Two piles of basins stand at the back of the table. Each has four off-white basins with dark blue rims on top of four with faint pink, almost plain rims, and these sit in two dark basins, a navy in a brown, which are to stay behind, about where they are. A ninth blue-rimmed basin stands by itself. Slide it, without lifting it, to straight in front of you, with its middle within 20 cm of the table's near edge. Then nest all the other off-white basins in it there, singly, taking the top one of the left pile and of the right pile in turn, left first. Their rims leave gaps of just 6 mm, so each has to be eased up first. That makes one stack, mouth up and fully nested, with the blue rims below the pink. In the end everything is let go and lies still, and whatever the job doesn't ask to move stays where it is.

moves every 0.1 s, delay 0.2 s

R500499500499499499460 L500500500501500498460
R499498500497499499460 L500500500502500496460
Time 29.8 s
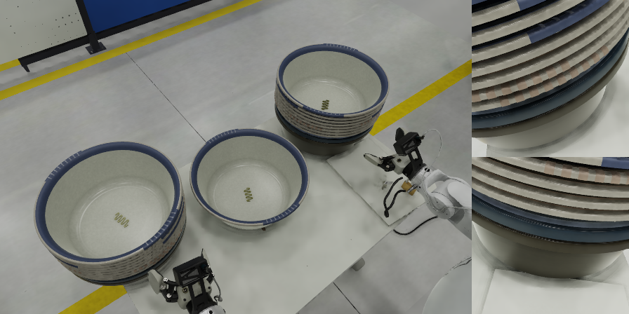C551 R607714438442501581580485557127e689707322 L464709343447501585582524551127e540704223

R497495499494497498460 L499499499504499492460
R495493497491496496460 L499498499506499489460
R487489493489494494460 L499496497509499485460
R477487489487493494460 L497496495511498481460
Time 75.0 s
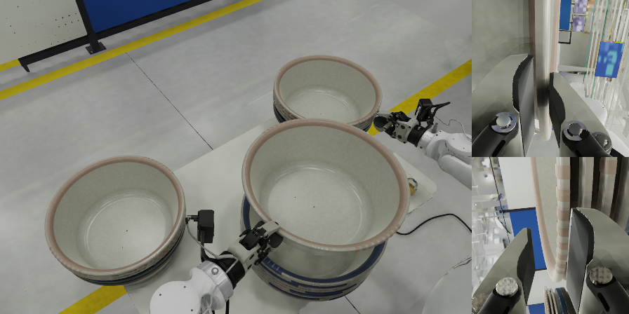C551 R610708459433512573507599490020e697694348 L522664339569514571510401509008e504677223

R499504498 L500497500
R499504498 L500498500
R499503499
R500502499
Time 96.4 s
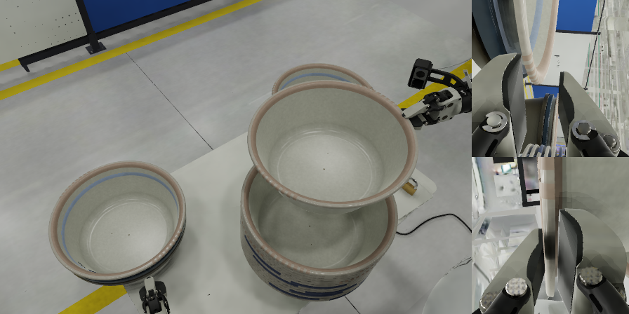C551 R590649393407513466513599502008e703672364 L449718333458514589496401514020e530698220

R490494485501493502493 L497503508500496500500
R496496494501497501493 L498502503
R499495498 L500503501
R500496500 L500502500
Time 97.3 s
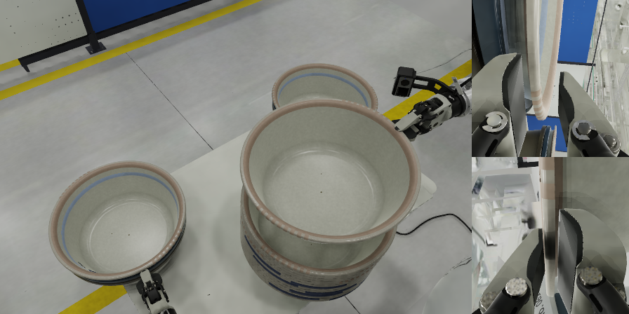C551 R586648386411513456512599504008e697673368 L447719337451514586494401513020e533702226

hold
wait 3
R501505499 L498503504
R501510498 L497505508
R501522497 L495502511
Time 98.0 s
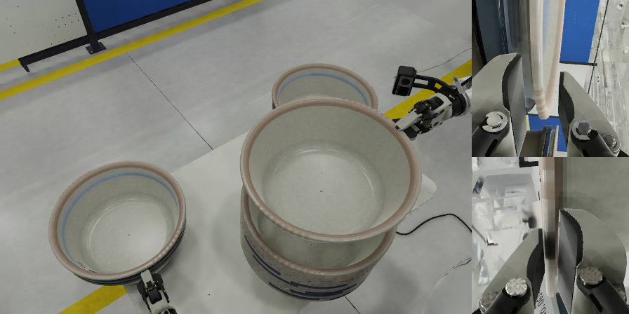C551 R586648386411512456511599504008e697674368 L447720337451515586494401514020e532702227

R502530497501500498493 L494499511
R502540497 L494497509
R502543496 L495498507
R501546497 L496497505
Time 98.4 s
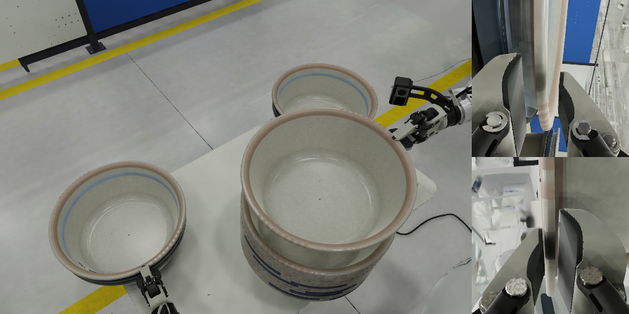C551 R586658385411513456511599506008e699676365 L445720341451515586494401513020e531702230

R501545498 L497497505
R500539499 L498497504
R500532499 L498497503
R500521500 L498490502500500500480
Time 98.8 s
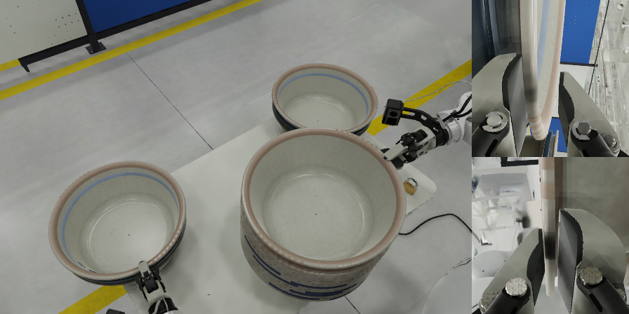C551 R587675384411513456512599506008e701679361 L444720343451515586494401514020e530702231

R501513499 L499483501500500500480
R504507501500500499514 L498462499501500501492
R507505503500500499513 L497447499502500501492
R515503510500503499510 L497430499503500503492
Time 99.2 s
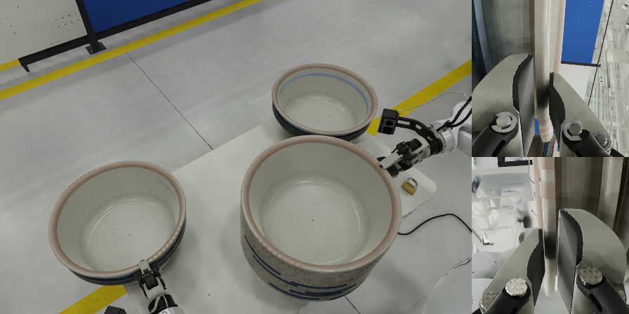C551 R587680384411513456512599505010e702680360 L444715343451518585492402516008e528701231

R522503516500505499500 L499422499502501503492
R529510525500511498500 L508412496503505503492
R532516532500515498500 L516407493504508503492e485490499
R534525541499520498500 L528411488504514503492e484487494
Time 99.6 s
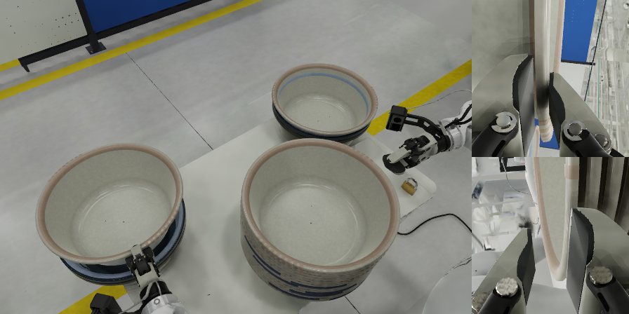C551 R595680391408512463511599504020e706678357 L446688343454517587492401515008e524698228

R534530549499524498500 L537414484504518503492
R532537557499527498500 L546427482502523503492
R528540562499529498500 L553438482502526503492
R521542563498530499500 L557459486501528502492
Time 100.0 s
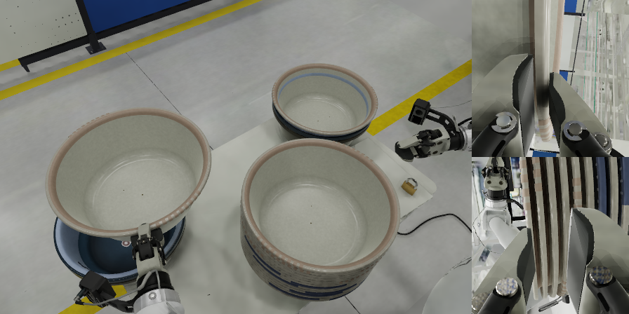C551 R607689412401512496512599501020e713677350 L462656337480514597497401514008e517691224

R516541563499530499500 L560473490501530502492e483471481
R507539557499529499500 L561487496500531501492e484473486
R501536552499527500500e472533495 L561496501499530501492
R494532541499524501500e468533496 L559499507500528500492
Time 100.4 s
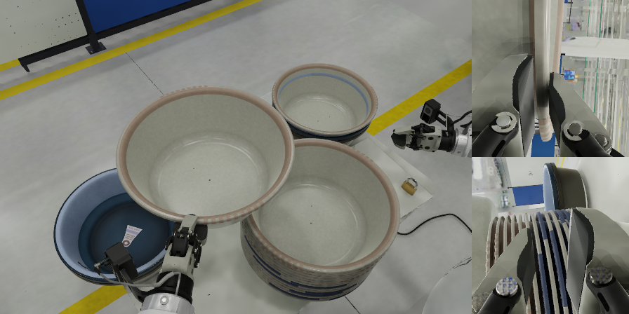C551 R614705439409514540512599494020e708685346 L489645333524513596505401512008e510682219

R490528535500522501500 L557497509501527500492
R488521524500517500500 L549496510501523500492
R488515518499513500500 L542495511501519500492
R491508511500508500500 L528495508501512501492
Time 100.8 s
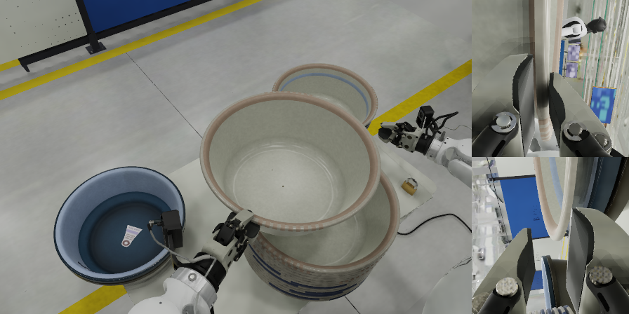C551 R612717455427513567509599490020e698696345 L513646336559514580508401511008e504675222

R493504505500504500500 L518494505501508500492
R497502502 L508495503502504500492
R499502500 L502496501
R500503500 L499496500
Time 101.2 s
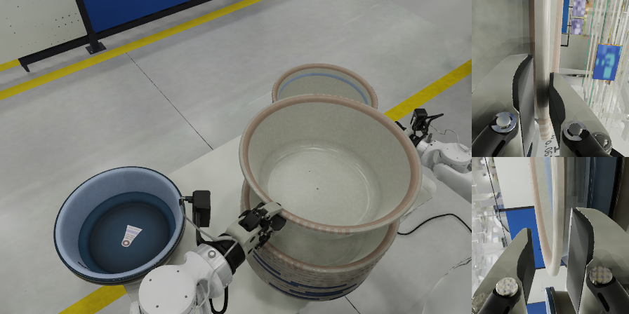C551 R609718458432513573507599489020e692699345 L522645339569514571510401509008e501674227

R500503500 L499496500
R500503499 L499497500
L500497499
L500498499
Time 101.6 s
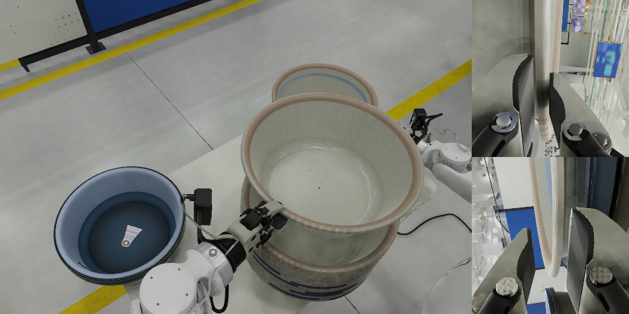C551 R609719458433513573508599489020e692699345 L522645339568513572510401509008e500674228

L500498500
hold
hold
hold
hold
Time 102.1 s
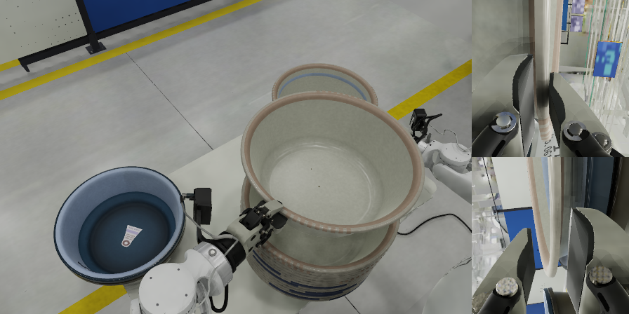C551 R609719458433513573508599489020e692699345 L522644339569513572510401508008e501674227

R497502503 L500505499
R495505505 L501510498
R493502507 L502521497499500500492
R493499507 L502530496498500501492
R493497508 L502539495
R492498508 L502543496
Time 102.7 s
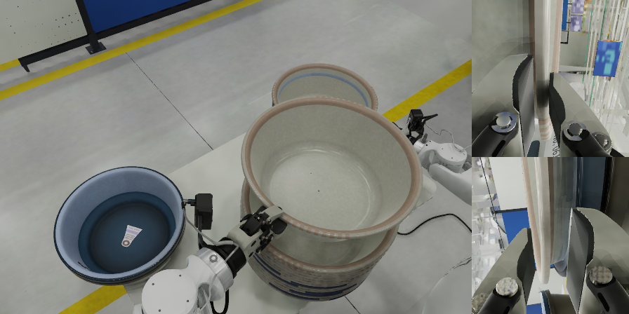C551 R607721460433514573508599489020e689699347 L522652338569514571511401508008e503676225

R493497508 L502544497
R493496507 L501544498
R495495506 L501538499
R496495504 L501532500
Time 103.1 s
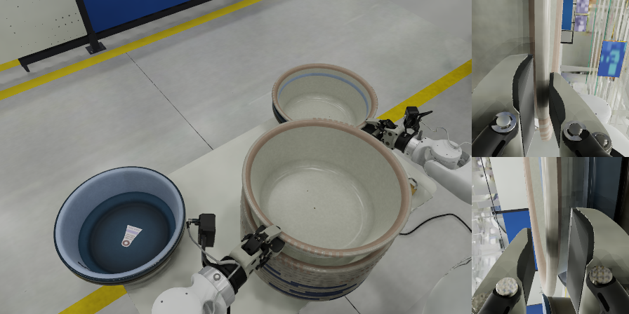C551 R605720463433514573508599489020e687699349 L523668337569514571512401508008e507679221

R497496503 L501520500
R497496503 L501511499
R498490502500499500480 L497504496500500501514
R499484501500499500480 L494503494499500501512
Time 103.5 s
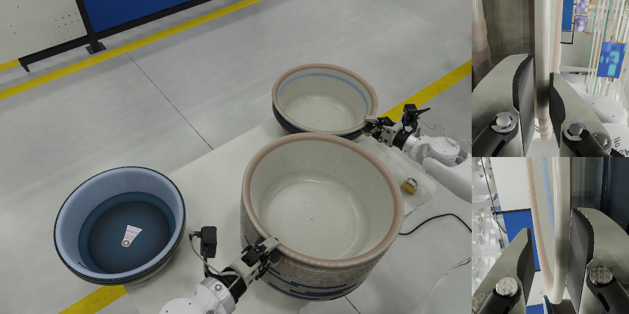C551 R604719464433514573509599489020e686699350 L523677336569514571511401509008e509681220

R500466501502500501491 L487502488499499500509
R501452502502500502492 L482502482
R501437503502500502492 L477503478
R502429503503501501492 L475503476499500500500
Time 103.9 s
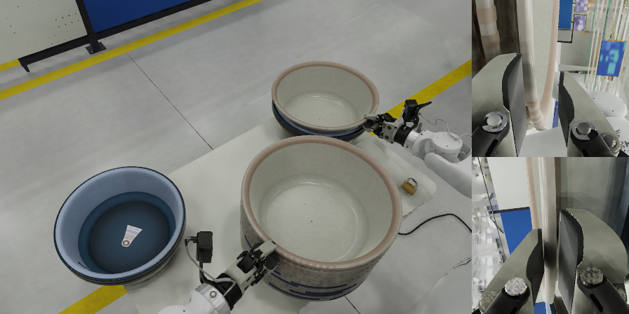C551 R603710463432516572509599487009e688698351 L519677332569513571511401508020e509680217

R501417498504498502492e503492509 L477504478
R501412493504496503492e502491511 L479504480e496481486
R503410482504492503492 L485503485e494480487
R505412472504488502492 L489505490
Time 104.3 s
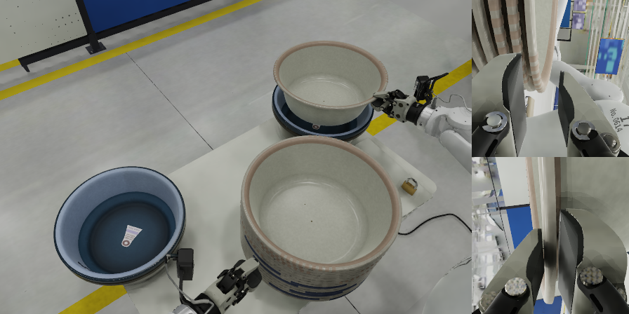C551 R603684462430515570509599487009e691693354 L510676323569512571510401507020e509677213

R505420461504483502492 L495504495
R505428453503479502492 L498502498
R503443447502476501492 L499502499e495486495
R501455444503474500492 L500502499e494483494
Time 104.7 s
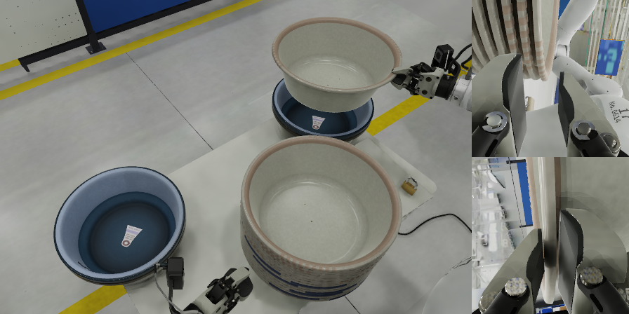C551 R604654445414513550510599490009e698685358 L507677320569513571510401508020e508672211

R495473442502473500492 L500506499
R491485441502472500492 L501505499
R485493442501471500492
R481496445500472500492 Le495486496
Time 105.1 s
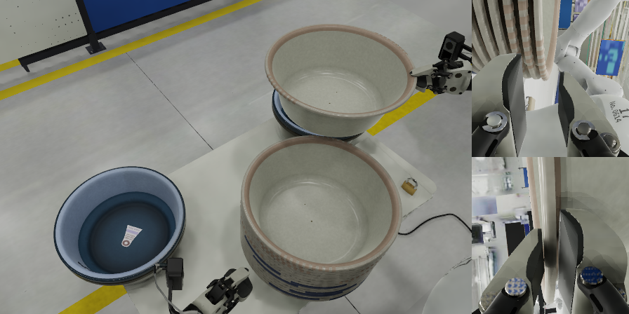C551 R601642419401512511512599497009e704676361 L507677320569514571510401509020e506669210

R478495449501475501492 Le494484496
R477494452501477502492 L500502500
R478494459501480502492
R480494466501483501492
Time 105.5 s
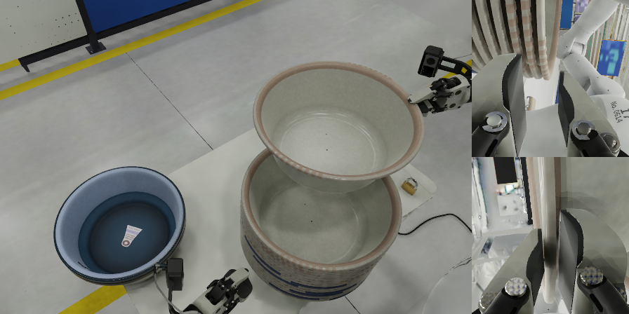C551 R593643397404513473513599501009e702672365 L507678320569514571511401509020e506666209

R486493477501489501492 Le496487497
R491493485500493502492 Le496486497
R496495493500497501492 L500502499
R499496498
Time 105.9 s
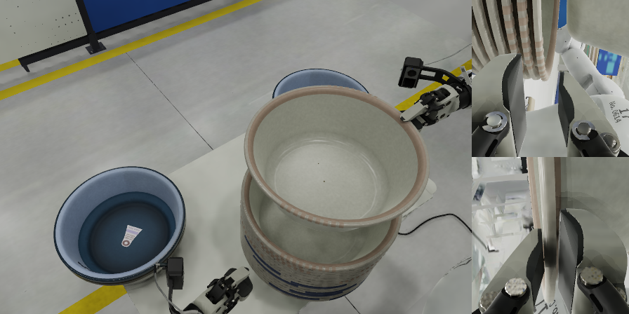C551 R586642386411513457512599504009e696672369 L507678320569514571511401509020e505664209

R500496500
R500497500
R500497500
R500497500
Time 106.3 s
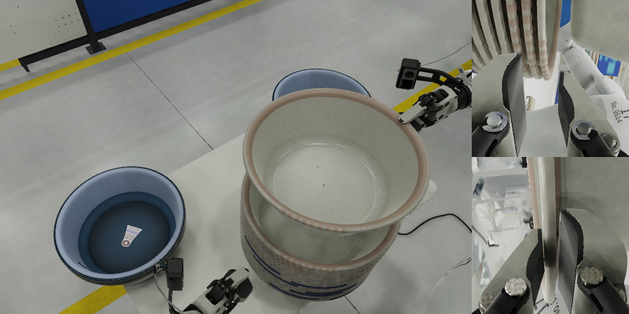C551 R586642386411513456512599504009e695673370 L507677320569514571511401509020e505663209

R501498500
hold
hold
hold
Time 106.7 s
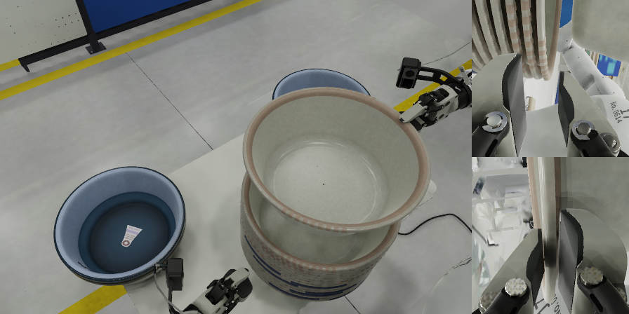C551 R586641386411512456512599504009e695673370 L507678320569514571511401509020e504663209

hold
R500505500
R500510499
R499521497
R499530496501500499492
R499539497
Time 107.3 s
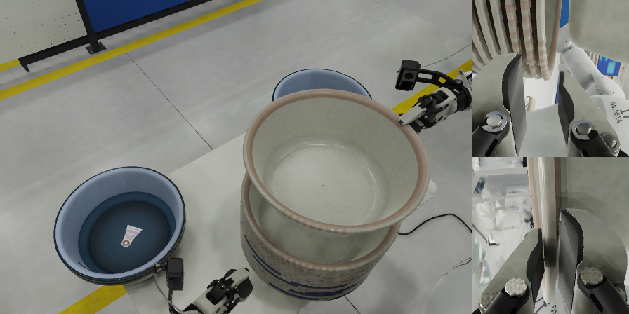C551 R586645385411512456511599504009e696674368 L507678320569514571511401509020e504663209

R500543497
R500545497
R500544498
R500538499
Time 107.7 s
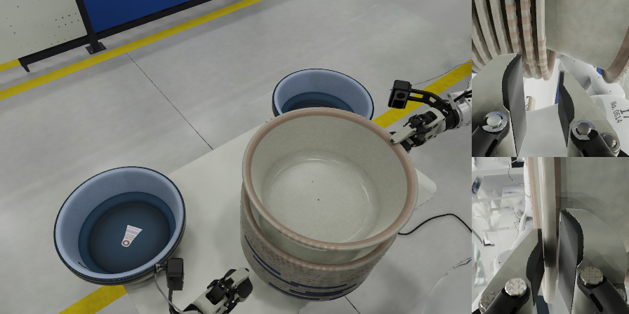C551 R586661384411513457511599506009e699677364 L507678320569514571511401509020e504663209

R499532498
R499520498
R500512498
R504505501500499499514
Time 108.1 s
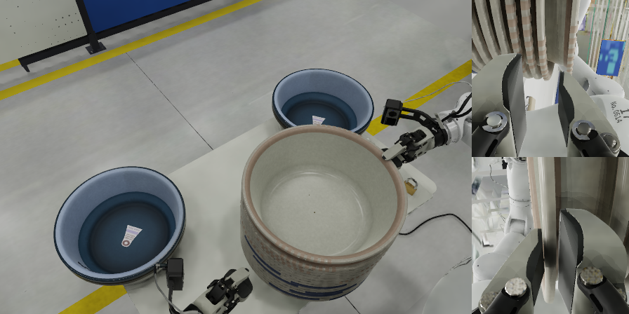C551 R586673384411513457512599505009e700680361 L507678320569514571511401509020e504663209

R507503503500499499512
R515502508500500499509
R522501511
R527503514500501500500
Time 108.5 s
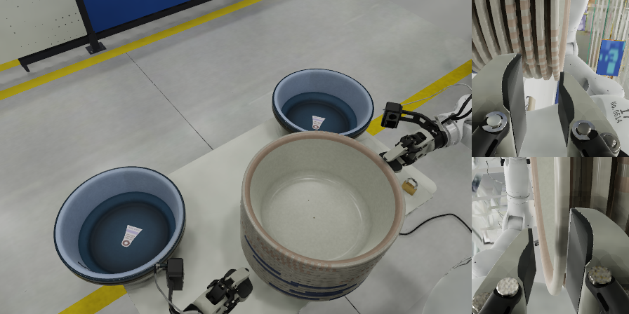C551 R589674385411513455512599505020e702679360 L507678320569514571511401509020e504663209

R529504515
R528505515e515482498
R526504514e514481500
R519506510
